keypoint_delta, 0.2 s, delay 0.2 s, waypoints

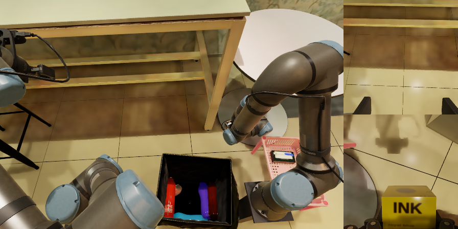R 347 1071 577, -2 100 8, -93 1 -37, 55. L -462 513 472, -4 89 46, 100 0 8, 87. Camera 1548, -2 85 53, 100 2 0

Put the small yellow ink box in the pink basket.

R689591497475500453542500516 L500500500504500500496500500
